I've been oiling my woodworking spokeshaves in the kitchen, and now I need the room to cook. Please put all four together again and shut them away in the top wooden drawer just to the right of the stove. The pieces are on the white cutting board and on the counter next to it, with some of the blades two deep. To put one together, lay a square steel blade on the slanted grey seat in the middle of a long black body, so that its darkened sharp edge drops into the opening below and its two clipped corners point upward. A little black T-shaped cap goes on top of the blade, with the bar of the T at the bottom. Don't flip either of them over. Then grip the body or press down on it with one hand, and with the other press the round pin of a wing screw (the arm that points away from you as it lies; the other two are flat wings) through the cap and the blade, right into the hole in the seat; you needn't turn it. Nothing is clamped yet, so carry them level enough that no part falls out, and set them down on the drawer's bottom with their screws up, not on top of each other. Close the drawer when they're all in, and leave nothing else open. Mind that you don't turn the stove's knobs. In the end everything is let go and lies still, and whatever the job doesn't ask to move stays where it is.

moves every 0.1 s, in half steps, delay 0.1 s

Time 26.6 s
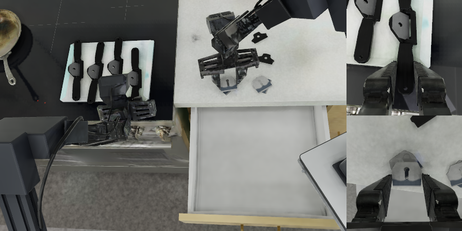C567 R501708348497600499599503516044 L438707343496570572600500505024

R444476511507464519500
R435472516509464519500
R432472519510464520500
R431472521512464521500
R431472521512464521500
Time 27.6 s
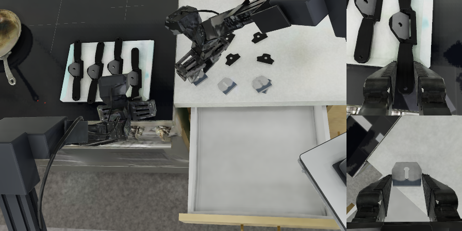C567 R478699351471596502569519570044 L438707343496570572600500505024

R432484519518466519500
R432490517517466517500
R433494515517468515500
R433496515517468515500
R434498514519468516500
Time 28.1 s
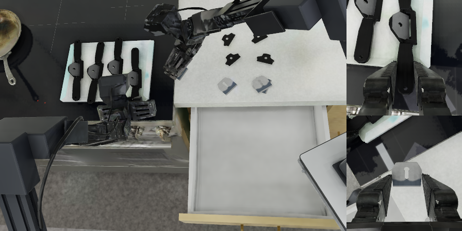C567 R465695354459591505543514589044 L438707343496570572600500505024

R434500514519468516500
R432502513520468514500
R432502514520468514500
R432502514522470515500
R432502514523470513500
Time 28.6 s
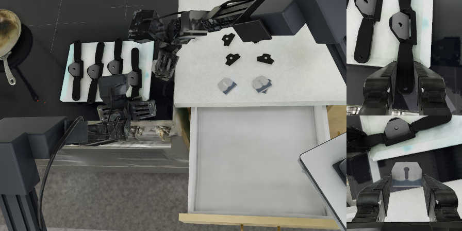C567 R453694357449586507516502599044 L438707343496570572600500505024

R432506513523472513500
R433506511523472513500
R452506509515482509500
R461512504508492506500
R466518502505496504500
